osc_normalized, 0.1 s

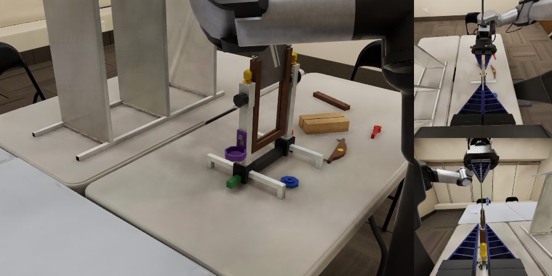R 378 -110 355, 3 100 4, 100 -3 0, 17. L 381 -14 457, -1 -74 -67, -100 3 -1, 2. Camera -206 912 640, 58 -68 -45, -76 -65 0

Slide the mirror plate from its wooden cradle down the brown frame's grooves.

[0.000, 0.000, 0.000, 0.000, 0.000, 0.000, 0.66, 0.000, 0.000, -0.027, 0.000, 0.000, 0.000, 1.00]
